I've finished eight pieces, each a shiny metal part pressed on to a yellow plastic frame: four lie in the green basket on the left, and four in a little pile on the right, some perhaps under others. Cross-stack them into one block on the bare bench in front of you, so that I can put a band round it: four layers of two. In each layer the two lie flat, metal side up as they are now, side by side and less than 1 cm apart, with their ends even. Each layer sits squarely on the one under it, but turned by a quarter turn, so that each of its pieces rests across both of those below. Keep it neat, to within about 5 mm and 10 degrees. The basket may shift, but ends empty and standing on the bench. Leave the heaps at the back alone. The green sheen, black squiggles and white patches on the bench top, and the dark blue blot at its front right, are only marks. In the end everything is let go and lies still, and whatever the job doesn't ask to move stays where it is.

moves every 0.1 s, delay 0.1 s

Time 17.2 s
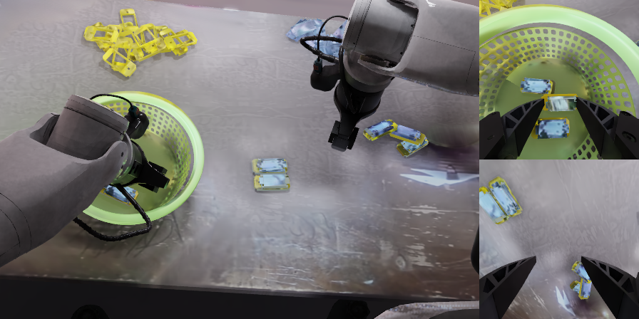C560 R577702379508600502540495592075e617601326 L488712358519592535591496459061e442621269

R538497514509553498500e506480502 L499502498
R548498515508552498500e512487500 L499502498
R556498515506550497500e516491498 L499501498
R551498513504536497500e512491499 L499501498e496491505
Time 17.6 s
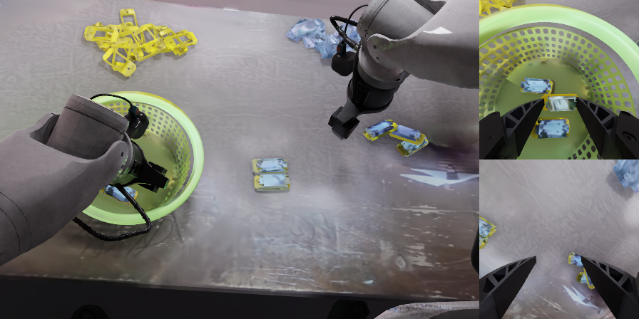C560 R584702383509599506574489566075e617595326 L488712357519592535591496460061e442621269

R540497510502520498500e507491500 L499501498e496490506
R518497507501505499500 L499501498
R502499503 L499501498
R499499502 L499501498
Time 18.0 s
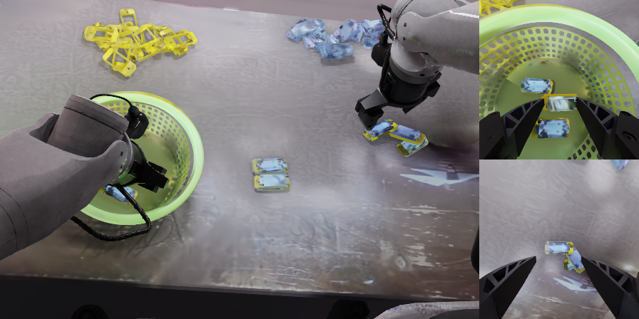C560 R597701385513599506588486546075e620593326 L488712357519592535591496460061e441619270

R499499502 L499501498
R499499502 L499501498
R499499502 L499501498
L500501498
L500501498
L500501498
L500501498
L500501498
R498505504501501499500 L500496498
R496510509502502498500 L500491498
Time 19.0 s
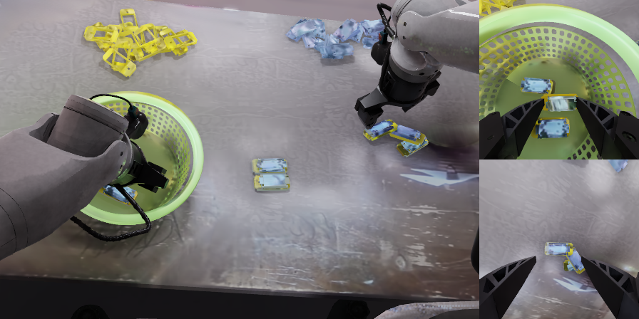C560 R597701387513599507588486546075e619594326 L488712357519592535591496460061e441619270

R497519506 L507477501
R500524504e477515501 L514464505501502500490
R503523501e479513500 L528453509499513506490
R505518501 L537450509496523512490
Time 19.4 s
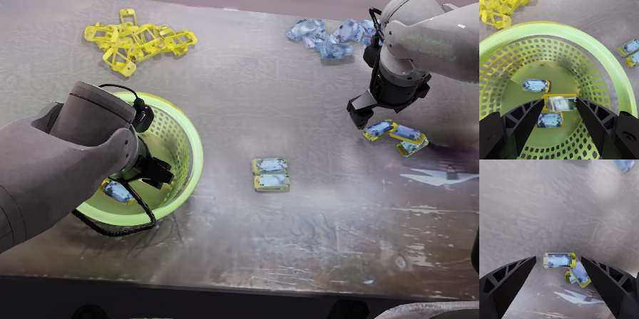C560 R596708389513599508588485544075e613598327 L490704355517594530590498456061e440616272

R503513499 L552456515496531514490e515438578
R502509499 L550463516494537518490e535412594
R501504499499500499467 L553475517491544520490e560415598
R501502498499500499467 L553484519489550522490e585420596
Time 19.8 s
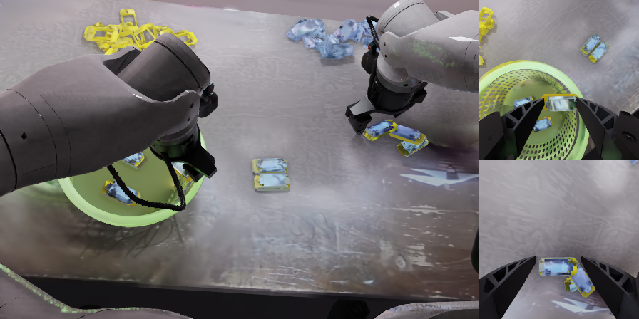C560 R597712390514599508588484544070e609601327 L509695355513598516569502428061e448603293

R500502498500500500479 L550498523490549522490e605437582
R500502498500500500483e494495501 L548511523490544518490e616463560
R500502498499500500483e493495502 L542519516493529511490e592492532
R501501498499499499483 L533523510497515506490
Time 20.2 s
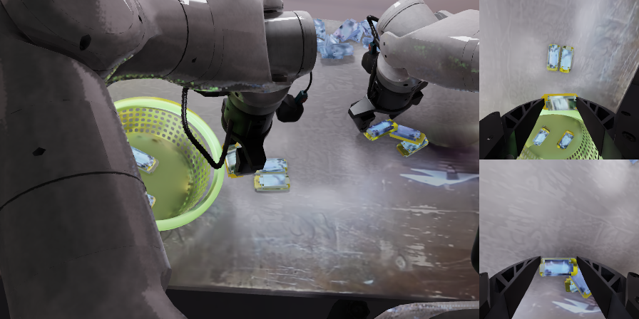C560 R597712390514599508588484544060e608601327 L529697359496600497518498402061e480586319

R501502498 L521519504498506502490
R501502498 L514513501
R501502498 L506505502
R500502498 L502501501
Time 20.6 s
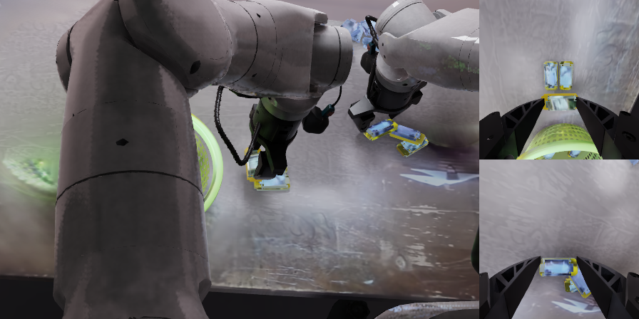C560 R596712390514599508588484544060e607601327 L537704361492600495509496400061e495590322

R501501498
R501501498 L500498501
R500501498 L500498501
R500501498 L500498501
R500501498
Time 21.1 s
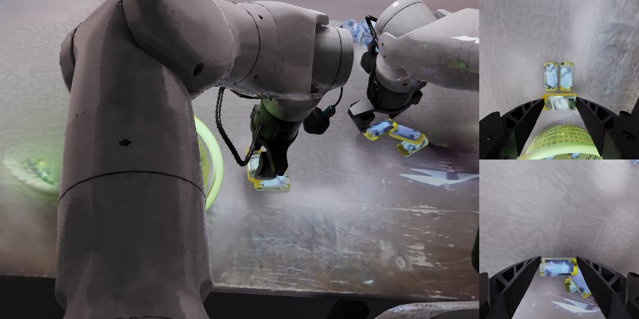C560 R596712390514599508588484544060e607601327 L537704361492600495509496400061e496590322

R500501498
R500501498
R500501498
R501501498
R501501498 L504504500
R500501498 L508507501
R500501498 L510512500
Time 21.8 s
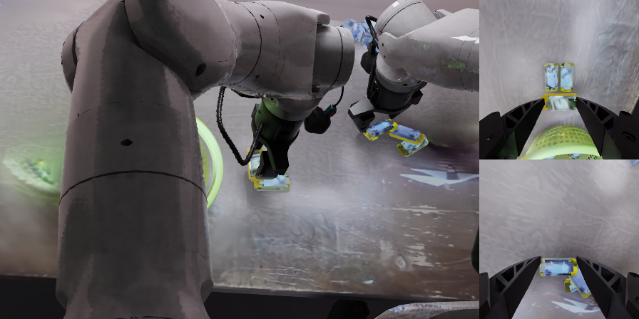C560 R596712390514599508588484544060e607601327 L538705362492600495509496400061e497591322

R500501498 L510514500499499500490
R500501498 L506514500
R500501498 L502513500
R500501498 L500509500
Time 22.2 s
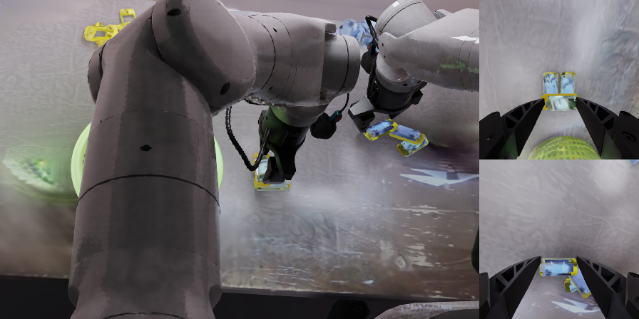C560 R596712390514599508588484544060e607601327 L541709362493600494509495401061e501595321

R501501498 L500506500
R500501498 L500503501500501500516
R500501498 L499502501500501500516e505498500
R500501498 L499502500500500501513e504497500
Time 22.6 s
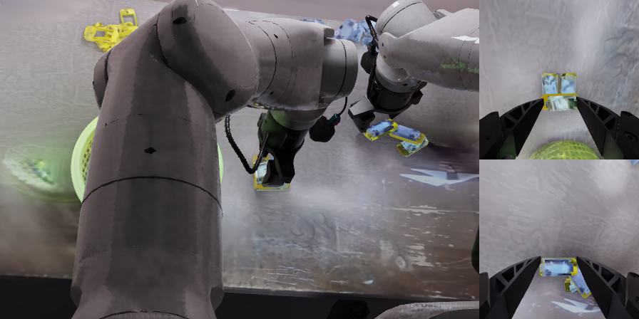C560 R596712390514599508588484544060e607601327 L541711361493600494509494401069e502596321

R500501498 L499499502
R500501498 L500499502
R500501498 L500499502
R500501498
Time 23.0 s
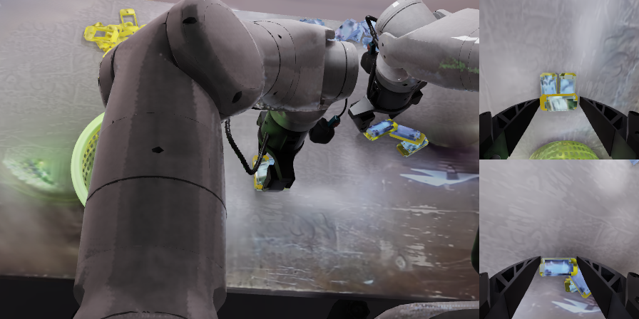C560 R596712390514599508588484544060e607600327 L541711361492599494509494401076e503595321

R500501498
R500501498
R500501498
R500501498
R500501498
R500501498
R500501498
R500501498
R500495498 L500495501
R500490498 L501489501
R497475498 L494475497500498500500
R494463499 L487465494500497499500
R472469487499488505490 L473455493502485499500
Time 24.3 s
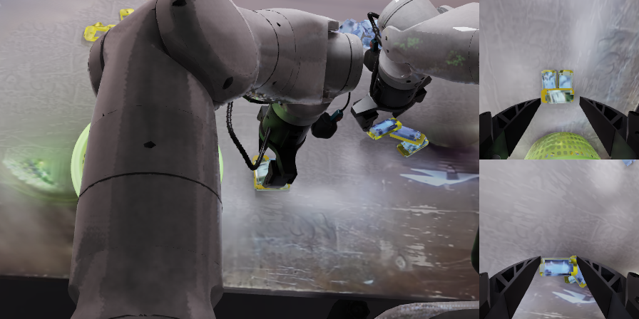C560 R596706388515599507588483544060e609595328 L539705361492599494510495401076e499591321

R453481474497477508490e497463502 L464450489504473499500
R450491469495467511490e493469501 L455459484504464498500
R461494476497461511490 L451471481504460497500e443468478
R467498477499460512490 L441487478504454499500e444477473
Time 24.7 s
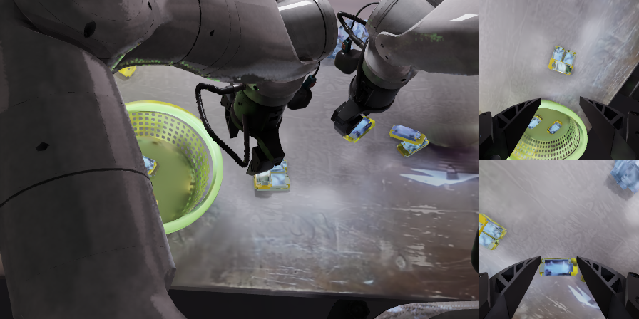C560 R579700380499600506567496574060e610582328 L527689357495600497545499411076e478580318

R466499477501460513490 L433497476503449499500e442483468
R465502476503461513490 L429513471502449498500e445494466
R463504475504462513490 L428525471501453499500e449504465
R464507475504472510490 L445529475499472499500
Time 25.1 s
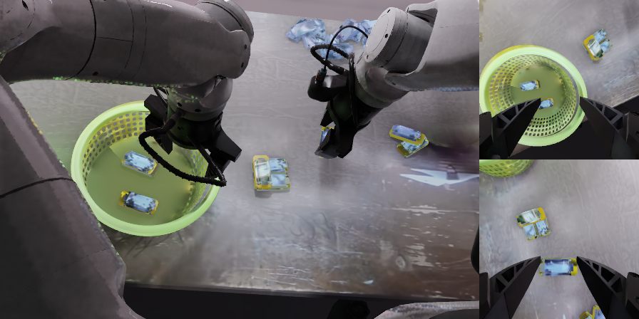C560 R563700371477597503515500599060e610579328 L504691350499600501589501455076e460575308

R466510477503481507490 L464529482499486498500
R475509482501490503490 L478522487499494499500
R483505488 L485515491
R493502496e501504500 L494506496
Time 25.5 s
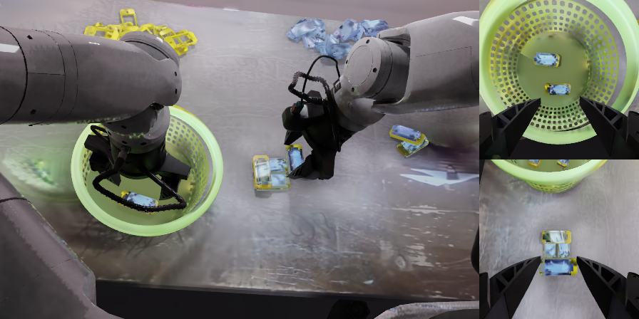C560 R551703363468595500492497600060e607580328 L490700344500600500596500473076e451579302

R498501498e503503500 L497503497
hold
hold
hold
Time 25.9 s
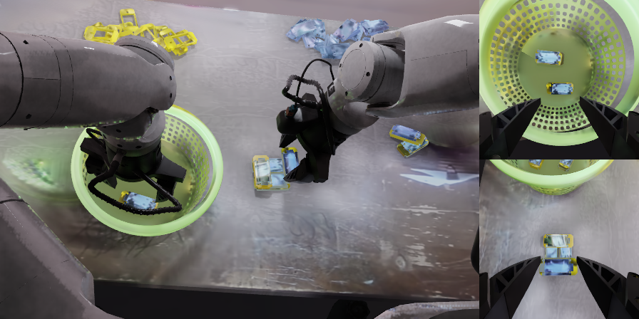C560 R550704362468595500491497600060e607582328 L489701343500600500596500473076e450580301

R497503500 L500508500
R493506500 L501514502
R492511499500500501490 L501521503
R493513500 L501525503500501500500
R496513500 L501522501
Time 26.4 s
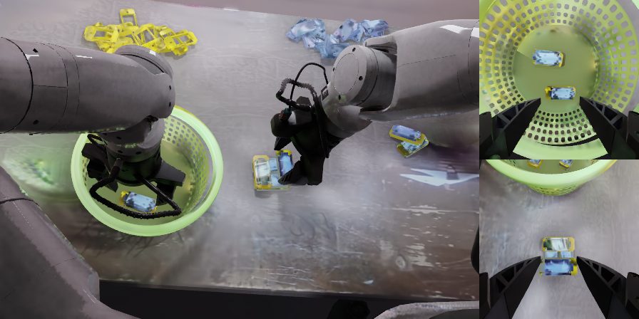C560 R548707362468595500491497600060e605584329 L488707345500600500596500473076e452583303

R497511500 L501518499
R499507501 L501512500
R500504501 L501508500
R500502501500500500517 L501503501500500500466
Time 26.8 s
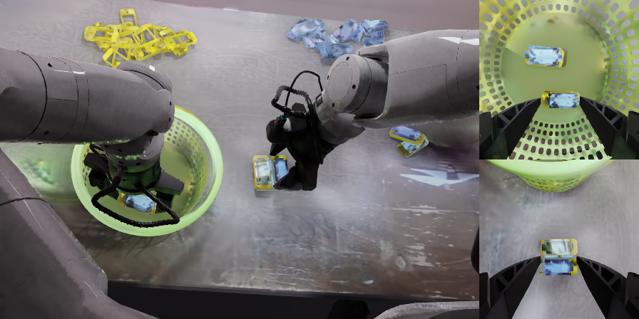C560 R547710362468595500492497600060e604587329 L488713344500600500596500473076e454587305

R500501500500500500517 L502501501500500500466
R500501500500500500513 L502500501500500500479
L501500501500500500483
L501500501500500500483
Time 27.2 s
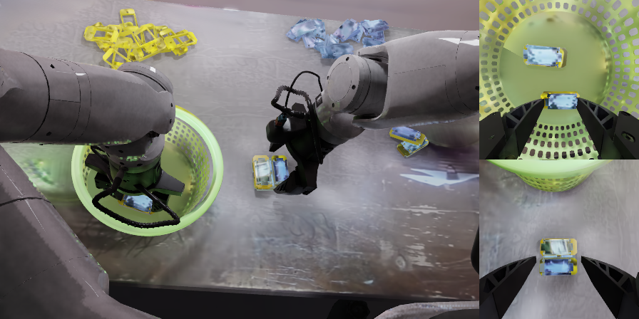C560 R547711362468595500492497600075e604588329 L489714344500600500596500473060e454588305

L501500501500500500483
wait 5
R502495500 L500494500
R503490500 L500488500
R515484506501499499500 L510474502
R526481512501498498500 L519464504
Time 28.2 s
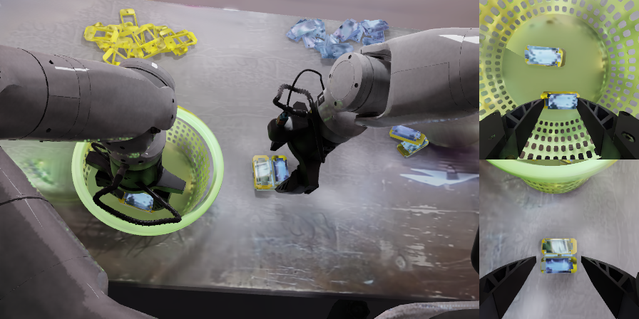C560 R548709362468595500491497600075e605586329 L489711344499600499596500473060e454586305

R542481520503488492500 L532452508501496499490
R551482525505479487500 L538445510501493500490
R553486529505472482500 L552453513502491500490e515484511
R552489528503468479500 L560464514502489500490e524494517
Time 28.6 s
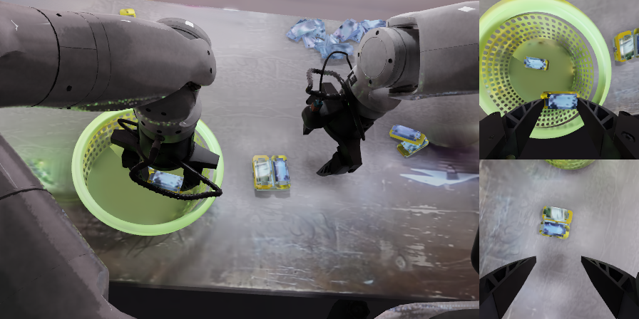C560 R565702369481598497469496595075e606579328 L502693346499600499598501482060e457578307

R549493527501466479500 L568483509500488499490
R549495527499466479500 L570495510500487499490
R552498527496468481500 L569507509499489500490
R553499527494471482500 L566515509499491500490e543542519
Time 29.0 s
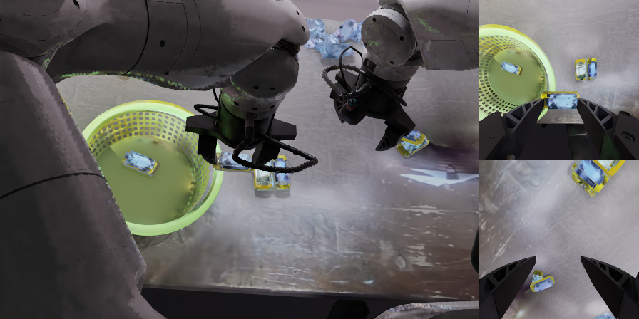C560 R586700379512599494428512568075e598581328 L528687351500600499600500501060e470580315

R548499526497482488500 L546529506500495500490e529553509
R538500521499490493500 L529542498499497498490
R527500514500496497500 L511535496
R518500509 L506522498e506528496
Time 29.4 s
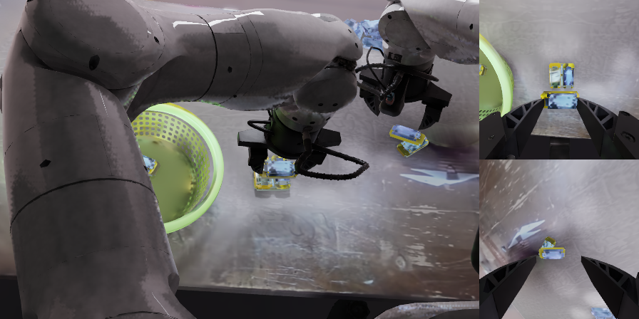C560 R603700387528596494416527548075e597589328 L544697353500600499600500508060e482594319

R509500504 L501510501e500520496
R505500502 L501505498
hold
L498500502
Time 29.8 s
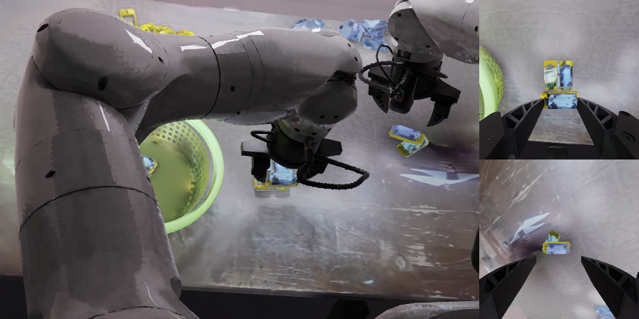C560 R606700389528596494416527548075e598591328 L546701353500600499600500508060e484600318

L498500501
hold
hold
hold
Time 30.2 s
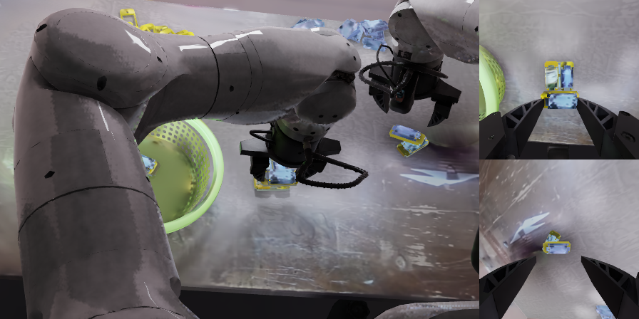C560 R606700389528596494416527548075e598591328 L545701353500600499600500508060e484601318

hold
R501505496503500497500 L500503504
R502511492506499495500 L499507508
R503518489503498496500 L499512509499500501490
R505522492501499498500 L500515508e508519496
R507521496 L501514504e505521495
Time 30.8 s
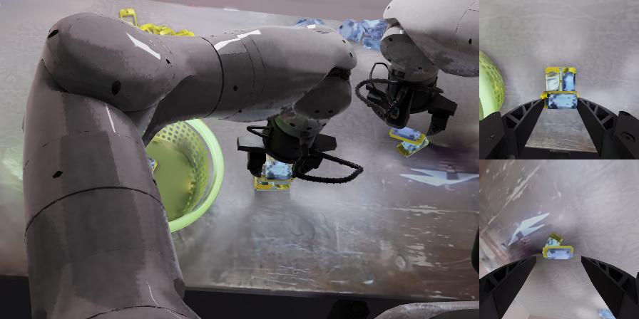C560 R607705387533595500417529548075e597590328 L544704357499600499600501508060e485602318

R506517498 L502513498
R504510501 L502509498
R503507500 L502506500
R501503501500500499467 L502503499500500499517
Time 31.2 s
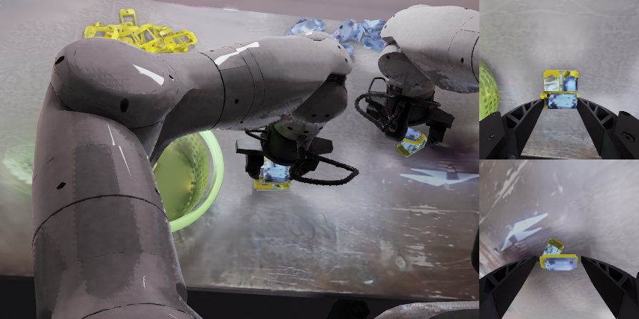C560 R609711386533594500417529549075e597596328 L544708357499600499600501509060e487607317

R501501500500500499467 L501502499500500500517
R499500500500499500479 L500501499500501500513
R499500500500499500483
R499500500500500500483
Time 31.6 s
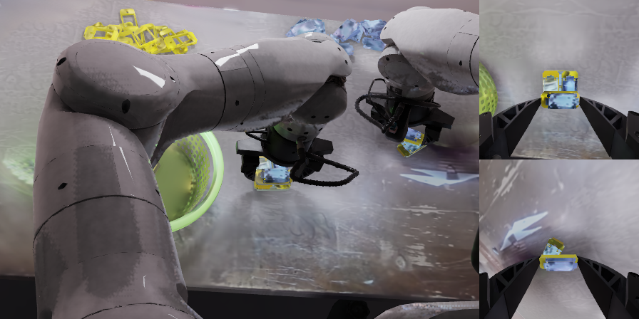C560 R610712386534594500418529548060e597597327 L544709357499600499600501508075e487608317

R499500500500500500483
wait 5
R500495500 L500494500
R500490500 L500488500
R487485498 L499471502
R475483494501499501490 L498459503
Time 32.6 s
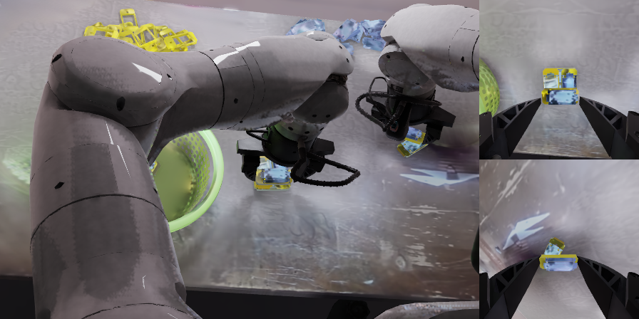C560 R609709385534594500418530548060e596593328 L544706356499600498600501507075e485606317

R456484489501493505490 L481452506502505499496e468484495
R446485486502488507490 L463452506503509499500e455483488
R440488484504481509490 L443469508504512499500
R438490483506477511490 L434484508505515499500
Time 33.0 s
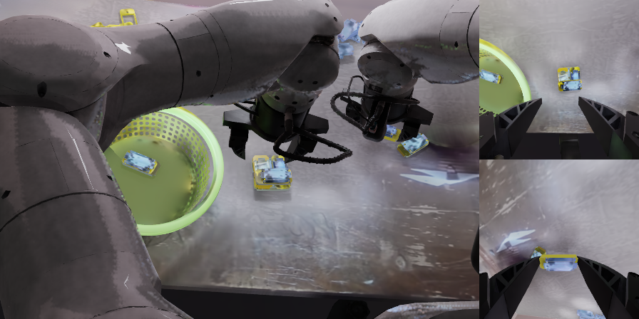C560 R591704382526596507410522539060e591582327 L535689357500600500600500496072e473600314

R439493481507476510490 L428501506504515499500
R439496481508475510490 L428510505504515499500
R439499481507478508490e490490495 L433524503503513500500
R442499481507482506490e491497497 L438532501503511500500
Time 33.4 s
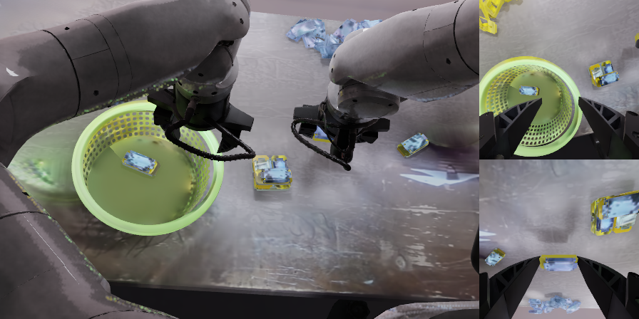C560 R566702376507597524400505507060e584572324 L508690360503600506596499472072e455598304

R448499484505489504490 L451535499501506500500
R458500486502494502490 L459534499500502501500e494503492
R471499493 L476524500e500496501
R482500496e504507503 L482514502
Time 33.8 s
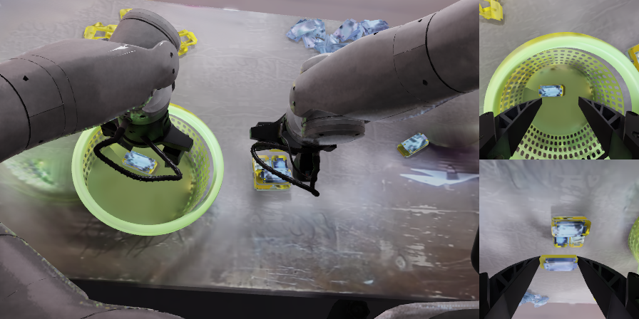C560 R548701370498595530400501493060e579572323 L491703360504600508593499463072e448601297

R492500499e508505504 L492504504
R496500499 L497501502
R499499501
hold
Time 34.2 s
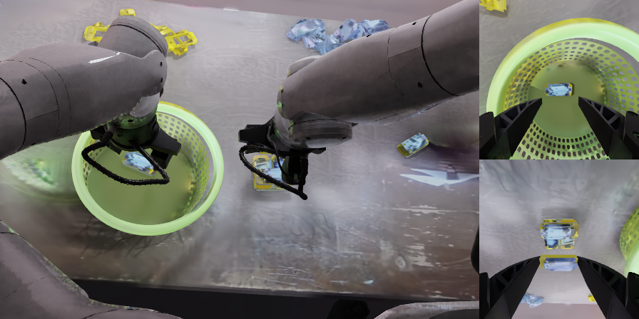C560 R544701369498595530400500493060e580573324 L488705361503600508593500463072e449601297

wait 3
R500505496501499501490 L501507504500499500504
R500511491 L502514507
R501517489499498500490 L503519505
R501518493e507516505 L503521503e512501512
R501513497e509515505 L502516501e510497511
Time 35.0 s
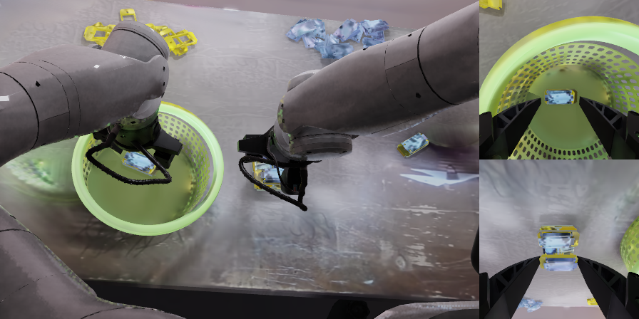C560 R544706367497595531400500491060e580576324 L488711363503600509593500464075e451603299

R500509499 L500508501
R499504501500500501517 L500502503500500500467
R500502500501500500517 L500501501500500500467
R501501499500500500513 L500500500500500500479
